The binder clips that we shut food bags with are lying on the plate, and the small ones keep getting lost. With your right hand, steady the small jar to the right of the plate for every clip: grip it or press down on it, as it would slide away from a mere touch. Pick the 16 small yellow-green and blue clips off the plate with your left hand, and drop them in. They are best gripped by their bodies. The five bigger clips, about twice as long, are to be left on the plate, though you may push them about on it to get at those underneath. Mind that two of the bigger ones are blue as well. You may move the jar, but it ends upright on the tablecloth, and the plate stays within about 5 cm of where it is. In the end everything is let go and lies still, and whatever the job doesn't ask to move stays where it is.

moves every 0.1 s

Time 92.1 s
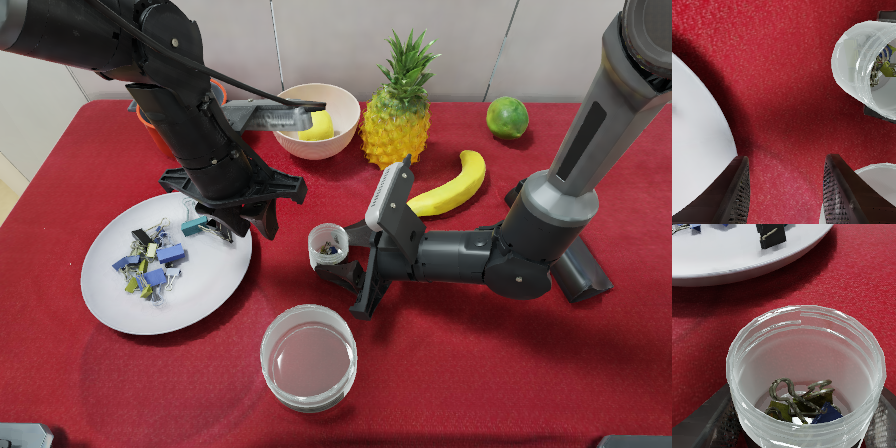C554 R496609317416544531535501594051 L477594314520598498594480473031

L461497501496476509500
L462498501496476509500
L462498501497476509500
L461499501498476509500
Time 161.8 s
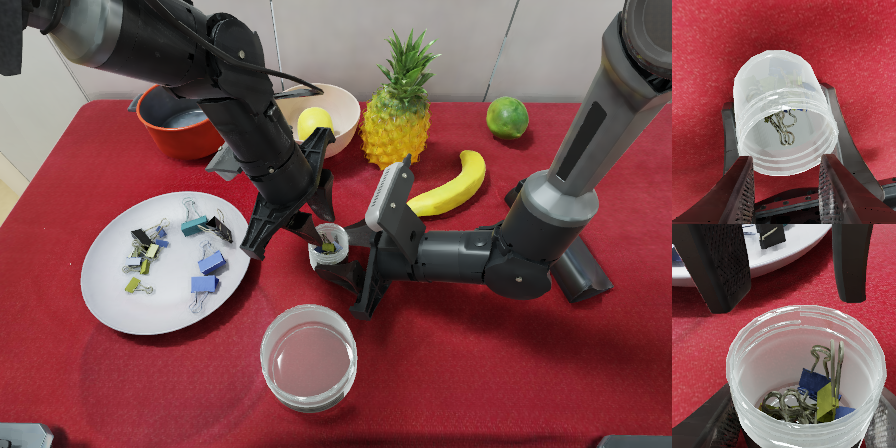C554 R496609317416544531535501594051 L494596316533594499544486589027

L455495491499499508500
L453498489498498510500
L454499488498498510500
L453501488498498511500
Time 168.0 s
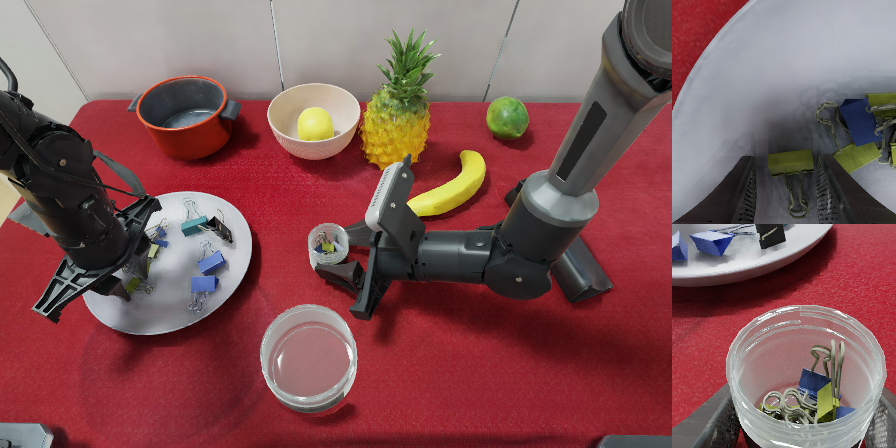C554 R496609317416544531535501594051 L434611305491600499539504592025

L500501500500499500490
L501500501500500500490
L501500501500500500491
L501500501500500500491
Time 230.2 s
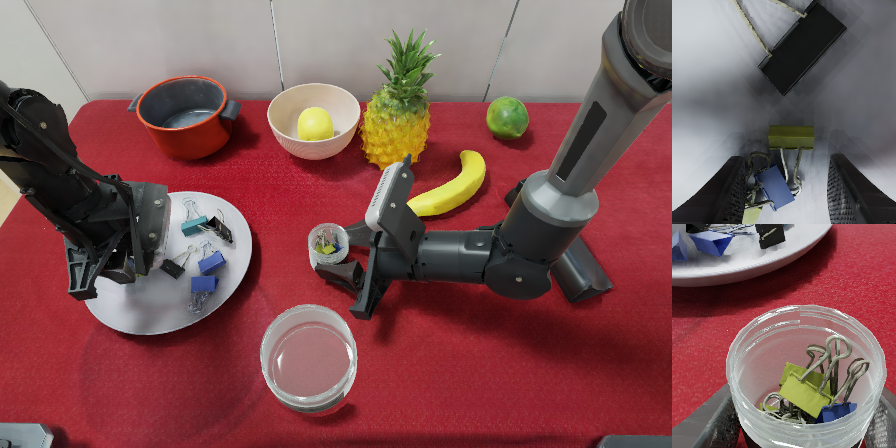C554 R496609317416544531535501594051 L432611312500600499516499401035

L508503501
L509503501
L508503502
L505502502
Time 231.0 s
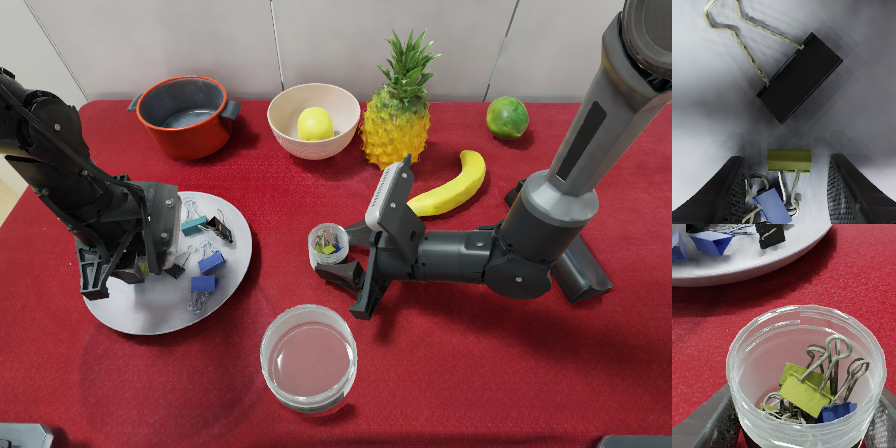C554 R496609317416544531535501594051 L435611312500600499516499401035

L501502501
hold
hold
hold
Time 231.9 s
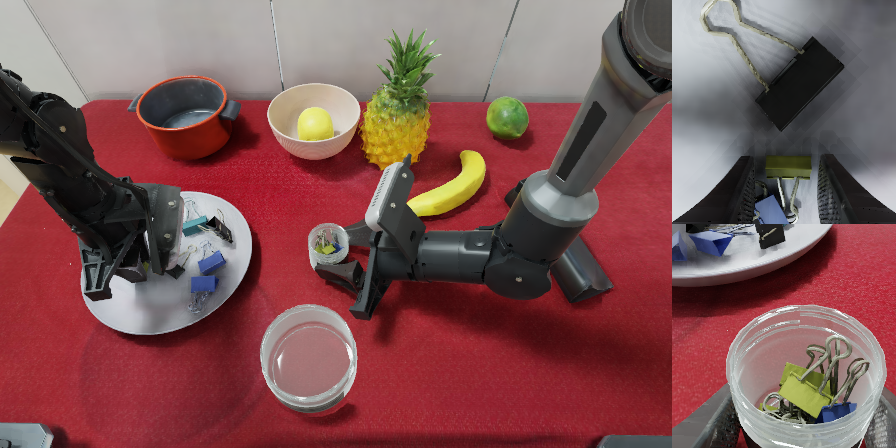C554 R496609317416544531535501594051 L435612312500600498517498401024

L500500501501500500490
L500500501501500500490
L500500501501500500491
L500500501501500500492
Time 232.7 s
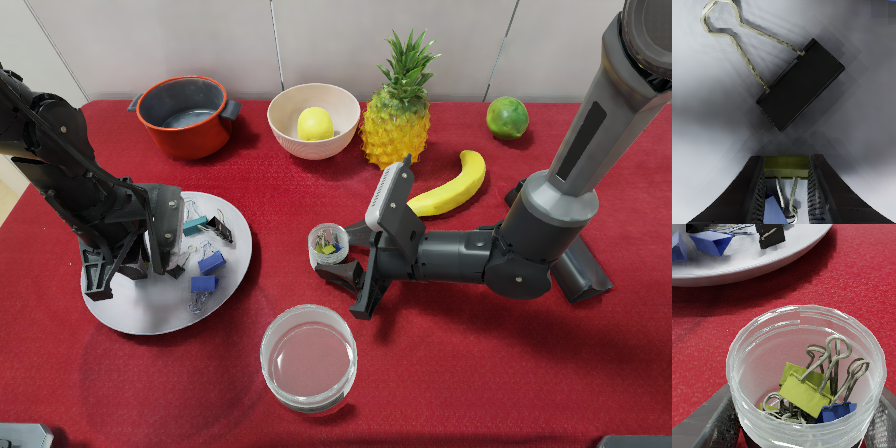C554 R496609317416544531535501594051 L435612312500600498517498401018

L500486500
L499473499
L499462499
L499458499
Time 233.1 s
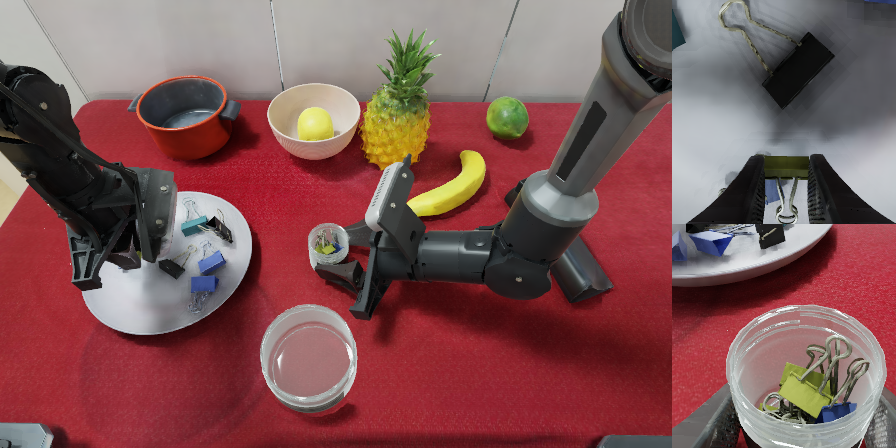C554 R496609317416544531535501594051 L436604312500600499517499401018

L499471499
L499485499
L498494499
L499496500
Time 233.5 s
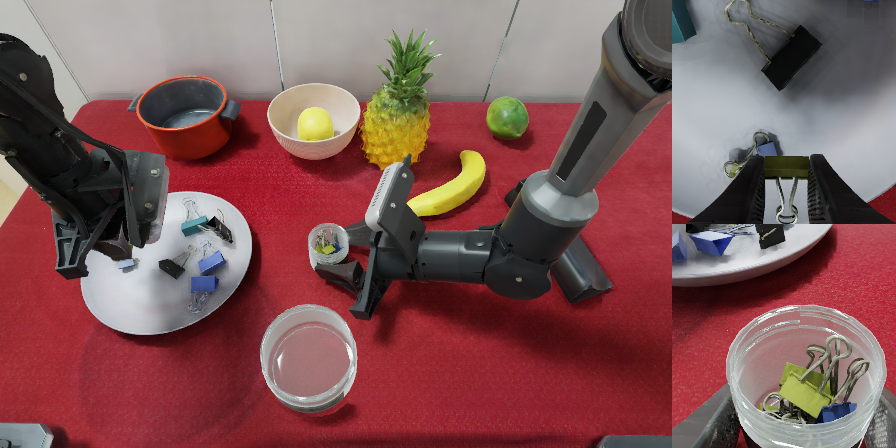C554 R496609317416544531535501594051 L436600312500600498517498401018

L499496501
L499496501
L499497501
hold
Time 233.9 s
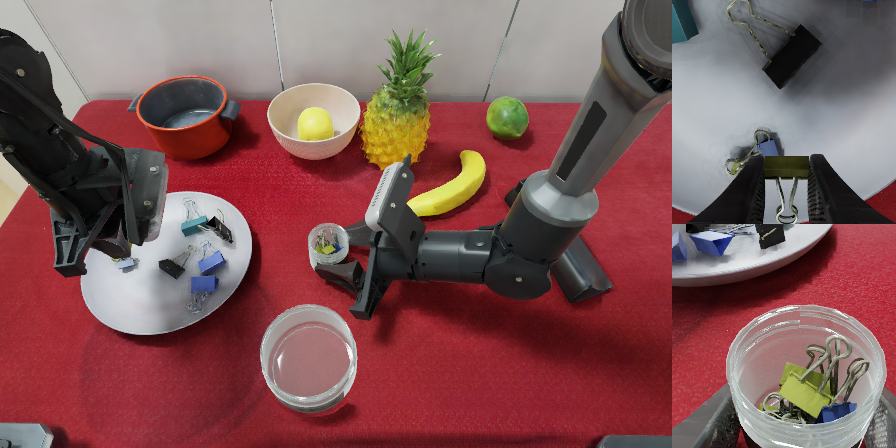C554 R496609317416544531535501594051 L436599312500600498517498401018

hold
hold
hold
L513493501500497499500
L526486503500493498500
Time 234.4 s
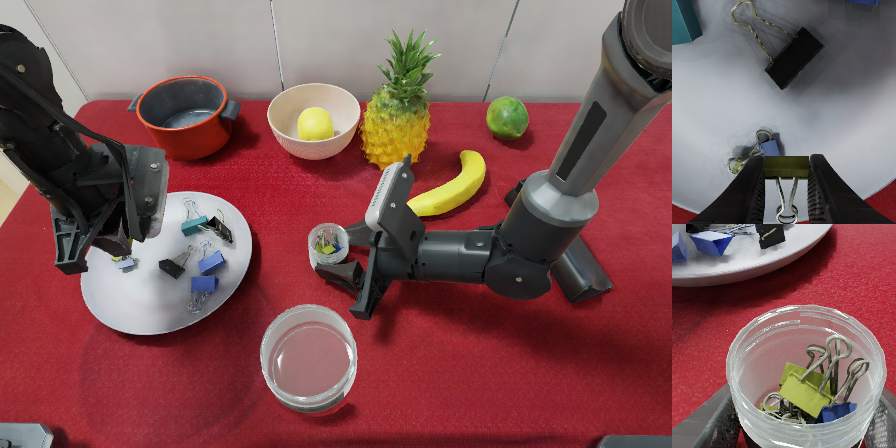C554 R496609317416544531535501594051 L437597312500600499518499402018

L530483503500492497500
L536486502499487495500
L541490501498482493500
L532494500498485494500
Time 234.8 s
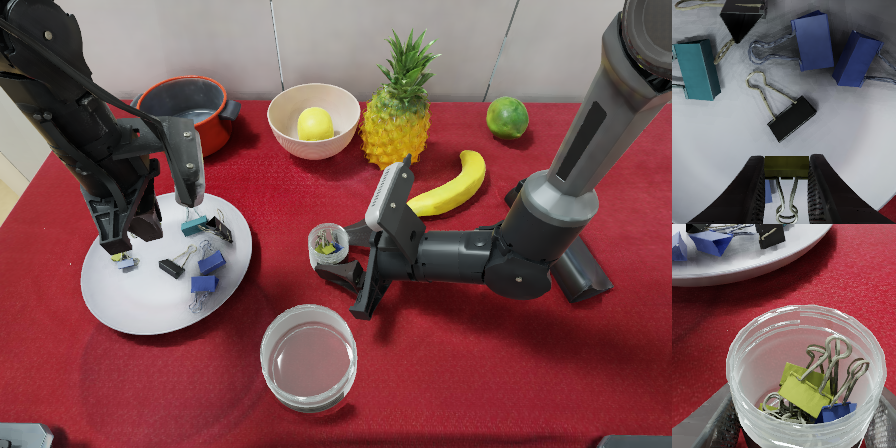C554 R496609317416544531535501594051 L448592314505600500532498405018

L533498500497484494500
L537500500496482493500
L530501500497485494500
L533502501497483494500
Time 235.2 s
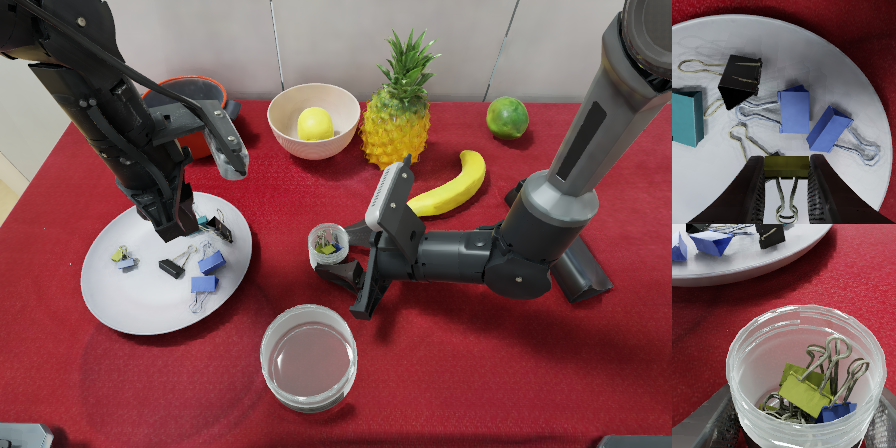C554 R496609317416544531535501594051 L457591315510599499546495411018

L538502502496481493500
L532503502497485494500
L535503502496484494500
L539504503496482493500
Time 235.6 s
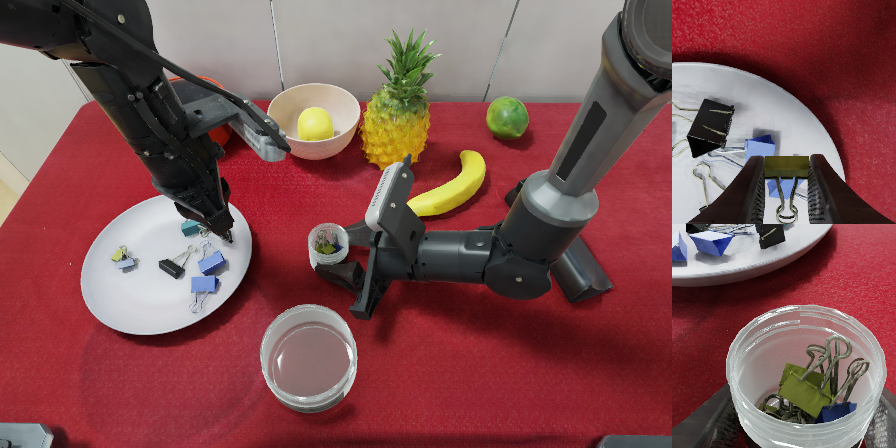C554 R496609317416544531535501594051 L468591315516599498561488421018

L532504503497485494500
L535505504497484493500
L539506505496482493500
L532506504497485494500
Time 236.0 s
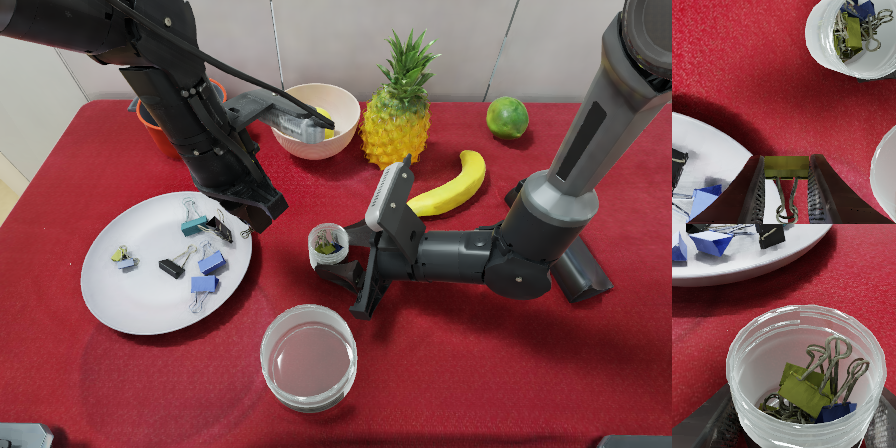C554 R496609317416544531535501594051 L479592316522597497573481434018

L533507504496484494500
L532507504496485494500
L533507504496485494500
L529508504497487494500
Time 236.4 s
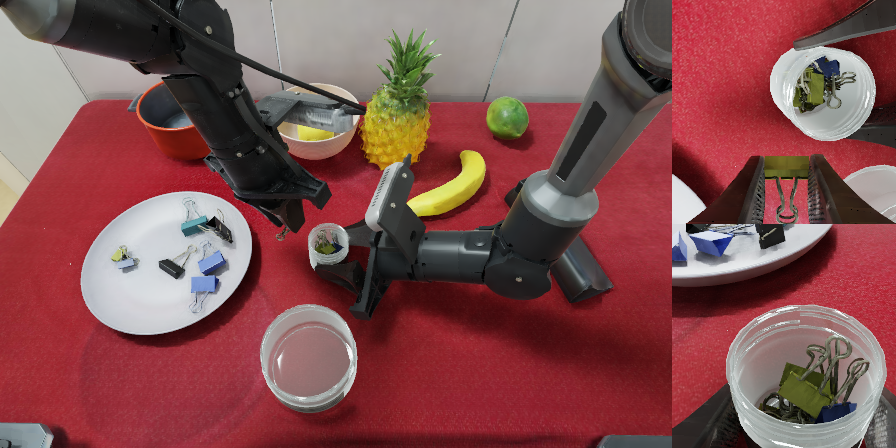C554 R496609317416544531535501594051 L488594317528596497581475447018

L524508504498490495500
L521508504498492496500
L518507503498494497500
L515506502499495497500
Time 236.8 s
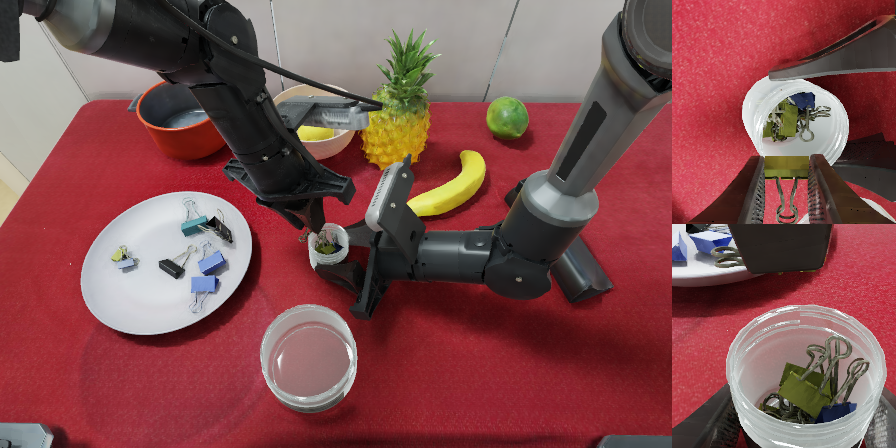C554 R496609317416544531535501594051 L493596317531595496584471454018

L513506502499495498500
L513506503500495498500
L513506503499495498500
L512505502500496498500
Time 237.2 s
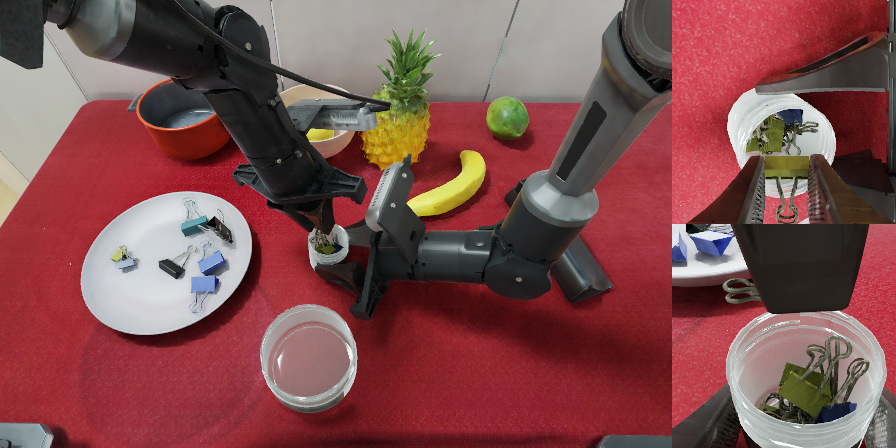C554 R496609317416544531535501594051 L496597318532595497586470458018

L509504502500497498500
L507503502
L505503502
L505503502
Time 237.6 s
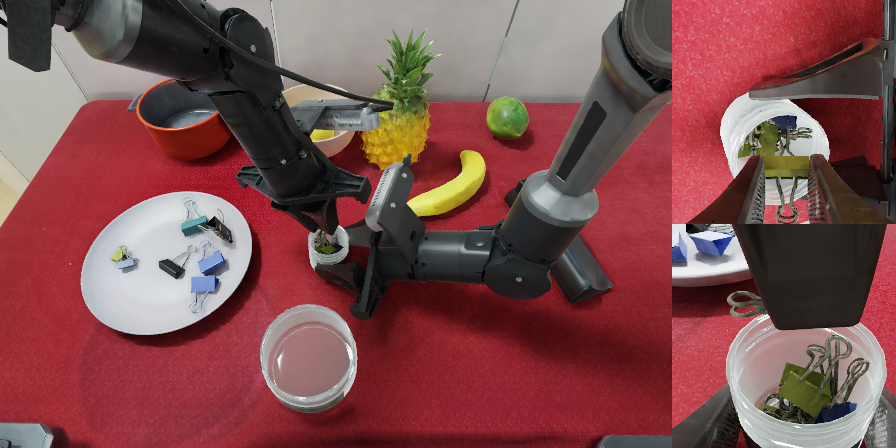C554 R496609317416544531535501594051 L497597318532595497586469459018

L505503502
L504503502
L504502501
L502501501
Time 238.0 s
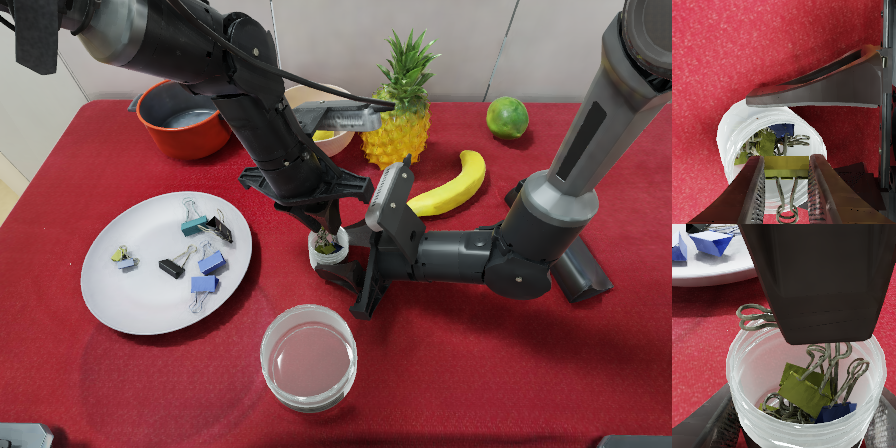C554 R496609317416544531535501594051 L498598318533594497586469460018

hold
hold
hold
L500500500500500500521
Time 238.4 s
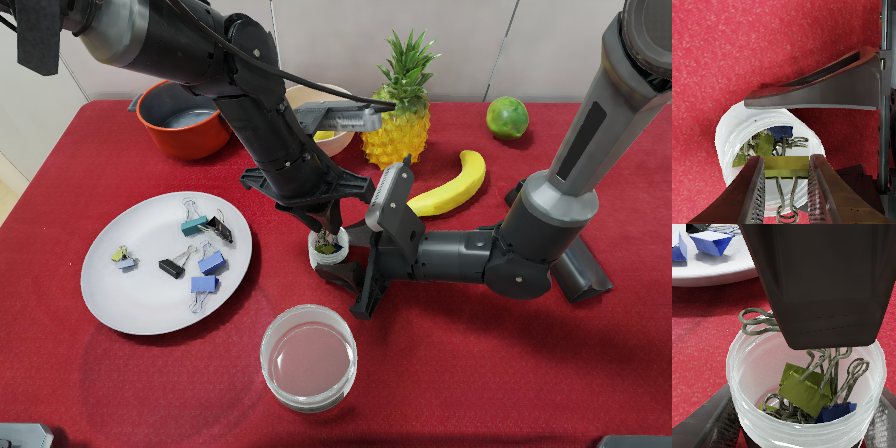C554 R496609317416544531535501594051 L498598318533594498586469460022

L500500500500500500521
L500500500500500500512
hold
hold
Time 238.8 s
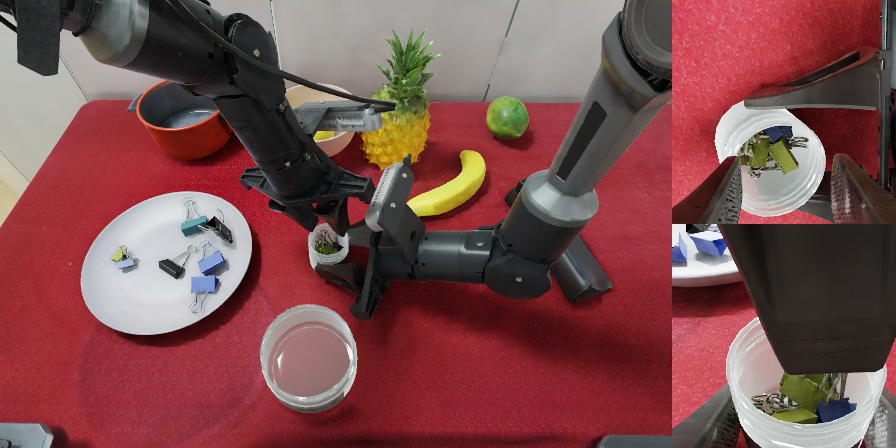C554 R496609317416544531535501594051 L498598318533594498586469460038

hold
L485496499498496502500
L471492498497493505500
L467492496496492505500
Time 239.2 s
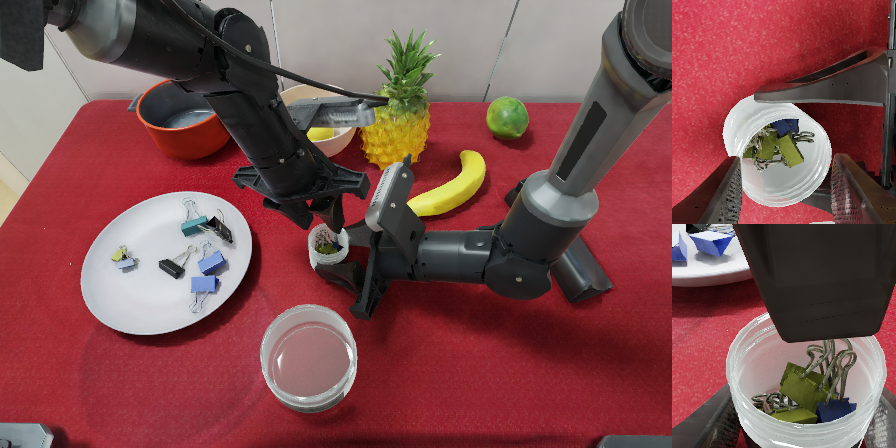C554 R496609317416544531535501594051 L495596319532595499588469464038

L458493495494489508500
L453495493493487510500
L461496492494489509500
L460497492494488510500
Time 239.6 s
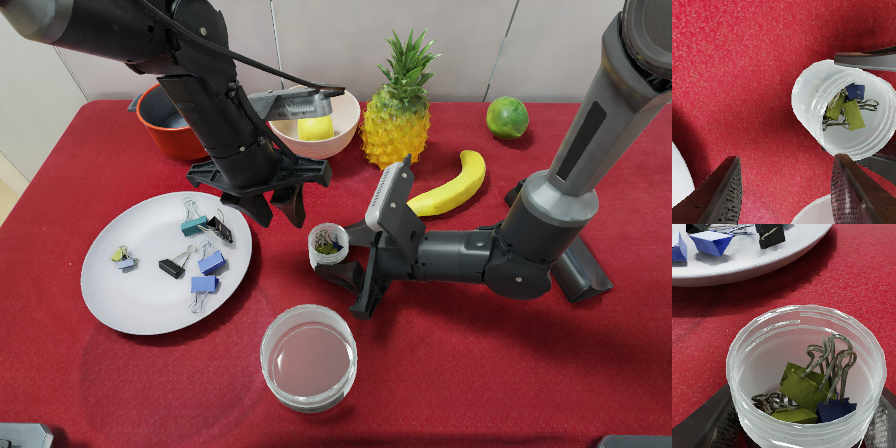C554 R496609317416544531535501594051 L484594318525597498594475478038

L457498492493486511500
L462499493494488510500
L459500493494487510500
L455500492495485511500
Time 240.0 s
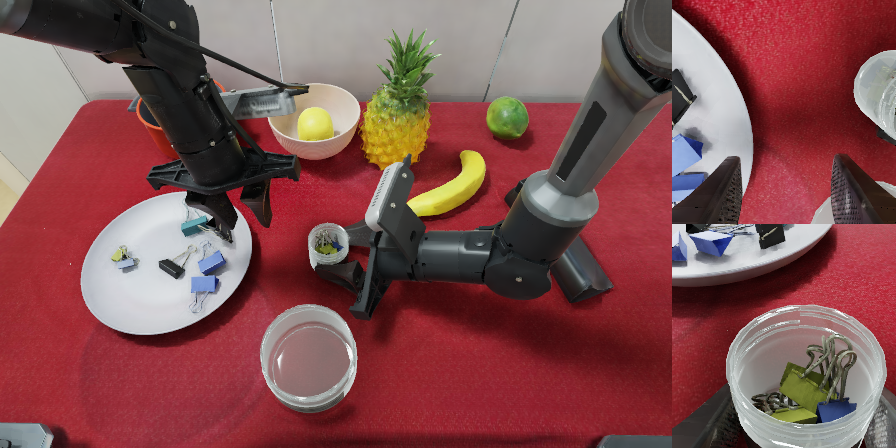C554 R496609317416544531535501594051 L474594318518598496598482491038

L462500492495487510500
L460500492496487511500
L456501492496485512500
L462501492496488510500
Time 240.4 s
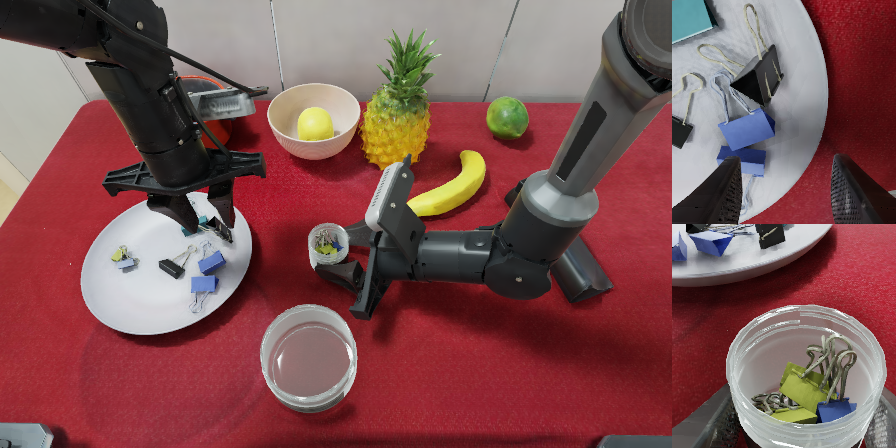C554 R496609317416544531535501594051 L462594317507600495599493509038

L459502492496487510500
L455502492496485511500
L462502492497487510500
L461503491497487511500
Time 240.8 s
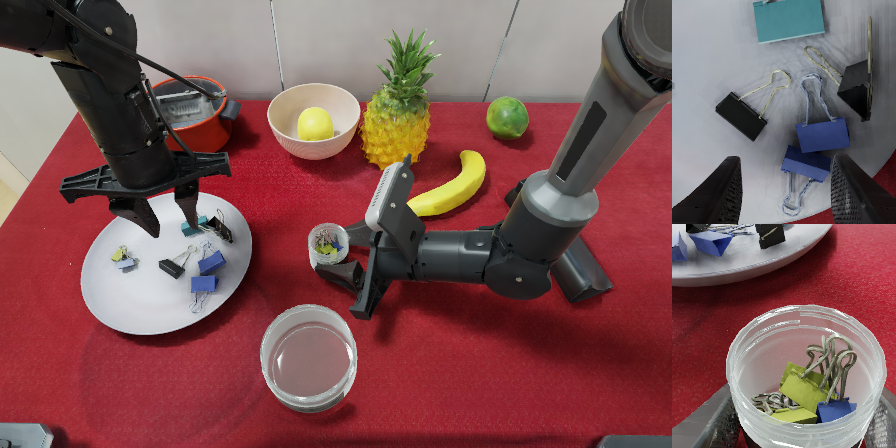C554 R496609317416544531535501594051 L452594316500600493597501523038

L462503491498488510500
L462503491498488510500
L472502492498492508500
L476503493498493507500
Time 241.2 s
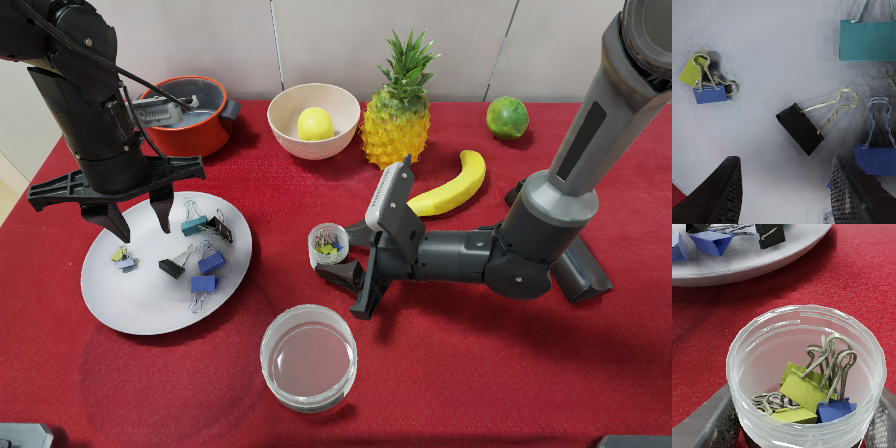C554 R496609317416544531535501594051 L442596315492599492593510535038

L478503493498493506500
L478503492498493506500
L480504492498494506500
L482503493498495505500
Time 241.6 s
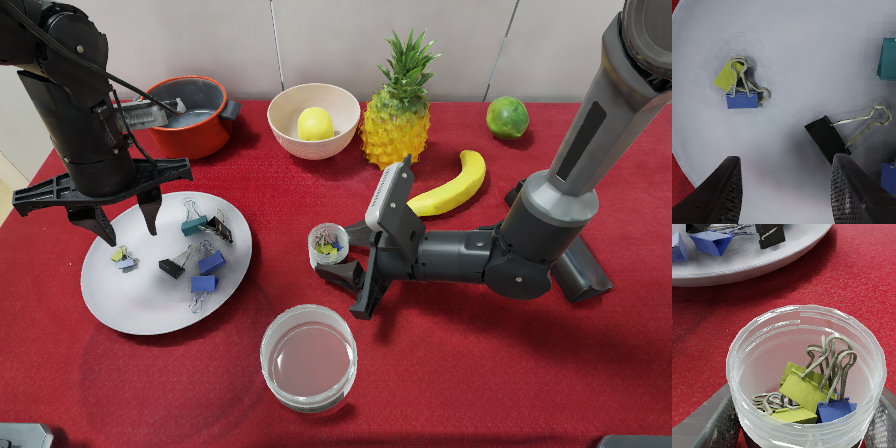C554 R496609317416544531535501594051 L438596315489599491590514541038

L483503493498496505500
L484504493498496505500
L484504493498496505500
L485504493498497504500
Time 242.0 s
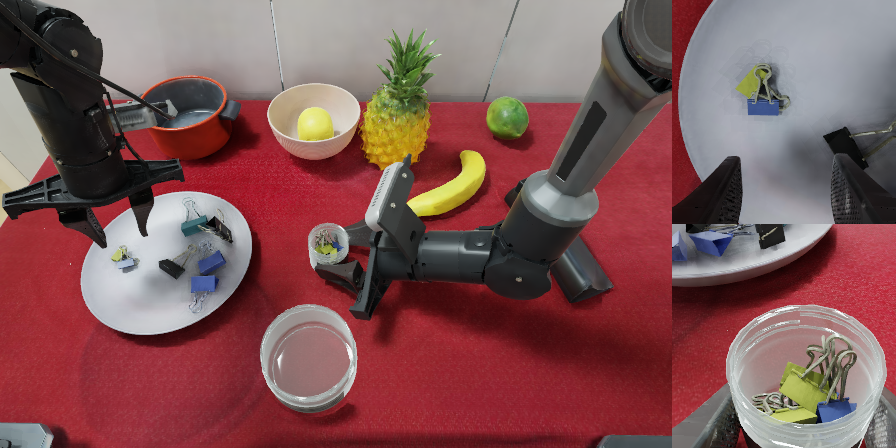C554 R496609317416544531535501594051 L435597315486599491588517545038

L488503494498498503500
L491503494498499503500
L493503494
L493503494
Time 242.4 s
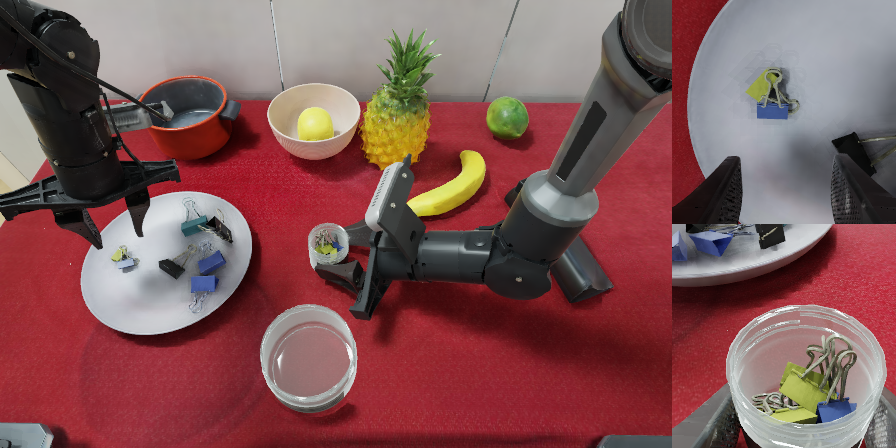C554 R496609317416544531535501594051 L434597315485598491587517546038

L493503494
L495502496
L496501498
L498500498
